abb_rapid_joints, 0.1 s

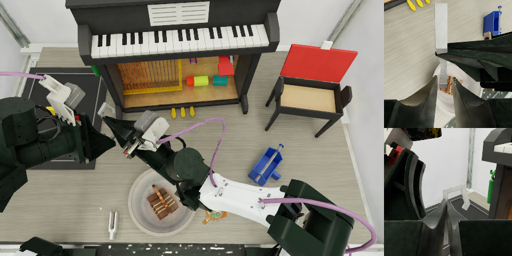R joints 58 100 53 69 2 0, 279 128 306, 52 76 38, 83 -56 -3, 6. L joints -18 58 61 -36 26 -13, 251 137 263, 57 -65 -50, -49 -76 43, 22. Camera 12 -44 826, 43 -2 -90, 0 -100 2
T_ROB_R: MoveAbsJ [58.0,99.5,53.1,68.8,2.2,0.2], vmax, fine, tool0;
T_ROB_R: g_MoveTo 5.6;
T_ROB_L: MoveAbsJ [-18.0,58.0,60.5,-36.0,26.1,-13.3], vmax, fine, tool0;
T_ROB_L: g_MoveTo 22.3;

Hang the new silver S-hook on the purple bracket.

T_ROB_R: g_MoveTo 0.0;
T_ROB_L: MoveAbsJ [-17.9,58.0,60.3,-35.1,25.8,-13.3], vmax, fine, tool0;
T_ROB_L: g_MoveTo 21.6;
